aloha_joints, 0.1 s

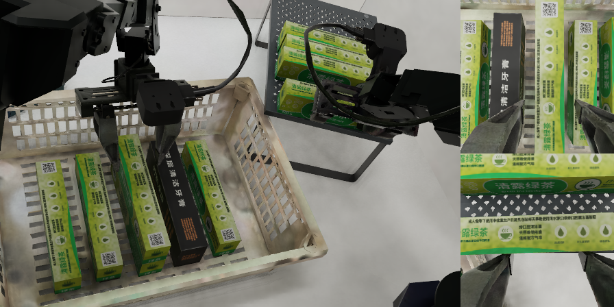R joints 26 -9 48 -39 35 72, 321 -209 160, 49 -14 -86, -27 -96 0, 69. L joints -25 23 13 -15 77 151, 283 100 118, -44 -6 -90, -16 99 1, 52. Camera -118 201 713, 54 -31 -78, -18 -95 26
[-0.444, 0.393, 0.228, -0.257, 1.345, 2.634, 0.75, 0.457, -0.156, 0.830, -0.683, 0.605, 1.260, 1.00]

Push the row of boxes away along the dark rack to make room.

[-0.445, 0.440, 0.250, -0.262, 1.279, 2.658, 0.73, 0.389, -0.089, 0.759, -0.655, 0.577, 1.172, 1.00]
